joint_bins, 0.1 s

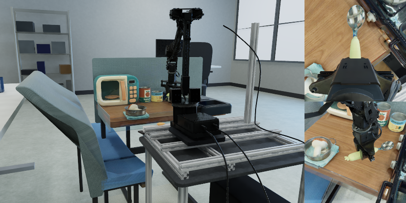R joints -13 -10 42 3 47 22, 247 -50 96, 16 -3 -99, -60 -80 -7, 21. Camera -755 377 278, 93 -31 -20, -32 -95 0

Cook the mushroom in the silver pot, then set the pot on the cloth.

109 131 124 128 130 137 0
